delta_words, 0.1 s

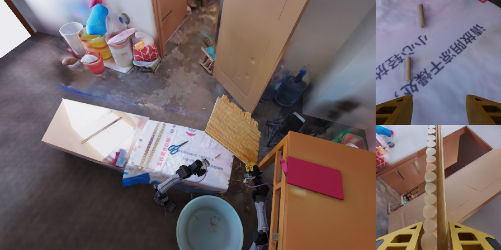R 440 1252 459, -38 -38 84, 52 -84 -15, 17. L 126 1390 482, 62 67 40, 52 3 -86, 45. Camera 1772, 0 85 53, 100 0 0

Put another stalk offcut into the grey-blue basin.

R right 0 tipaway 0 close 17 L left 1 down 14 away 20 tipnear 4 ccw 1 tipleft 3 open 1
